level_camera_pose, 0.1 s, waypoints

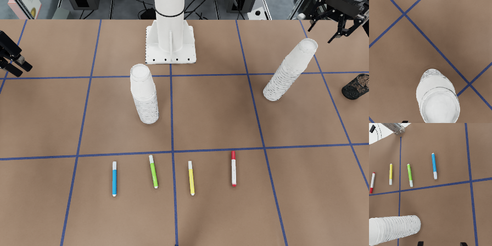R -441 476 371, 50 85 -19, -86 51 0, 50. L 478 469 547, 0 100 0, -74 0 67, 71. Camera 825, 4 91 41, 100 -5 0
R390619343550585481414551500050 L620617387500600500426500567071

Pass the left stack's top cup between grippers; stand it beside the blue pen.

R390619343549585481413550500050 L617620387500600500426500567072
